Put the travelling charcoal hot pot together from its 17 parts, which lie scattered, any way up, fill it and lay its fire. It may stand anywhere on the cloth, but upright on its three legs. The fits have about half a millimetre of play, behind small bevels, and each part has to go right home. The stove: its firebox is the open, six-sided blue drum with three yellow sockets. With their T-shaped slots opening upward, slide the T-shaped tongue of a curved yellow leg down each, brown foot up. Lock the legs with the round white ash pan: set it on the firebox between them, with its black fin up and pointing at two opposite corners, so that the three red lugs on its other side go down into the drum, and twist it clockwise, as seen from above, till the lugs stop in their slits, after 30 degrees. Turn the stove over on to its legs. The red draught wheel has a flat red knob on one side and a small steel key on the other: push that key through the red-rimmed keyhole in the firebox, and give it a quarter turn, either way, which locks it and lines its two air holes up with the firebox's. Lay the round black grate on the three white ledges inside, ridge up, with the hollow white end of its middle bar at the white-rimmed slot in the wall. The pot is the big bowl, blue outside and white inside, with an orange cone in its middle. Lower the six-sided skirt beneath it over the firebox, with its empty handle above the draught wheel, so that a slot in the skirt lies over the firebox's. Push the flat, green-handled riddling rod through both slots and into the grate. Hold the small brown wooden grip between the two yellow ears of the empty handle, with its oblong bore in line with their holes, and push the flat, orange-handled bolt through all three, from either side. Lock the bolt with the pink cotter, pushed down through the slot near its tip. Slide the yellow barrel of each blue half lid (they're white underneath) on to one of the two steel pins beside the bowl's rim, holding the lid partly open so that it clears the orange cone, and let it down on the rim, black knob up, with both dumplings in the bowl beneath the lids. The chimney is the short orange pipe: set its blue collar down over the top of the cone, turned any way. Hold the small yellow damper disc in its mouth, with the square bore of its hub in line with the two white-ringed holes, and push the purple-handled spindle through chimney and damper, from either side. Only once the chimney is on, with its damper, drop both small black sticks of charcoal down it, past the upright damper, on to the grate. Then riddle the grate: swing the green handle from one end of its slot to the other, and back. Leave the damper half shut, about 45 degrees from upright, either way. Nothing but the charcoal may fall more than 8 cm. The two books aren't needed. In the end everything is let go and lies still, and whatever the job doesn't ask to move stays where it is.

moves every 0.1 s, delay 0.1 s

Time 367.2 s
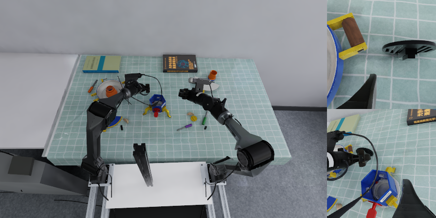C559 R527681389458557571590537523034 L461723423495582558600500508096

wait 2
L498501502
L497502505
L496504511
L496505515
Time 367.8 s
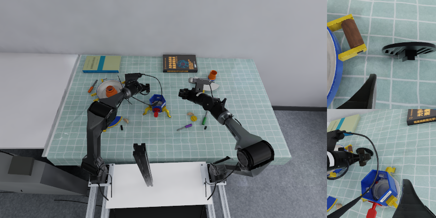C559 R527681389458557571590537523034 L461723424495581558600500508096

L495508518
L495510519
L497508513
L497509510
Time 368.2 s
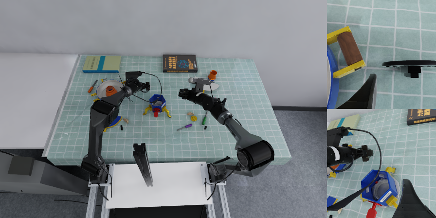C559 R527681389458557571590537523034 L461725430495581558600501508096

L497509509
L498507508
L498507507
L498507506
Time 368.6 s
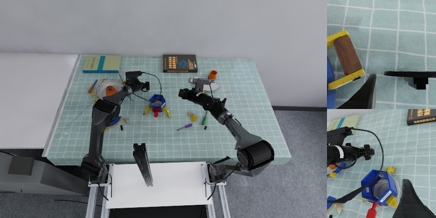C559 R527681389458557571590537523034 L460729433494582557600501508096

L499507506
L499505505
L499504506
L499504507
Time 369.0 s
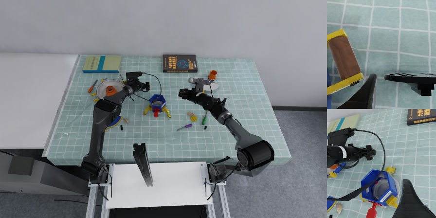C559 R527681389458557571590537523034 L460731434494582557600502509096

L500503506
L500502505
L501500504
L501498504
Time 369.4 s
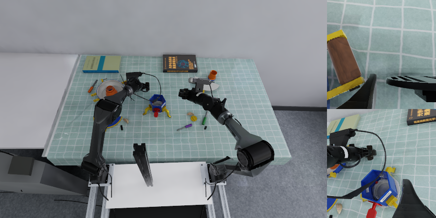C559 R527681389458557571590537523034 L459733435493582556600502509096

L501498503
L501498503
L501498503
L501498503
L501498503
L501498503
L501498503
L501499502
hold
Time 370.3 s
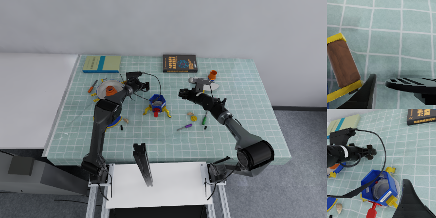C559 R527681389458557571590537523034 L460732436494582557600501509096

hold
hold
hold
L500500500500499500460
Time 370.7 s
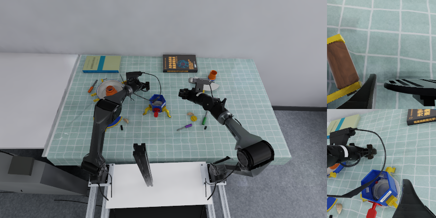C559 R527681389458557571590537523034 L460732436495582557600500509096

L499500500500499500460
L499500500500500500460
L499500500500500500460
L500500499500500500460
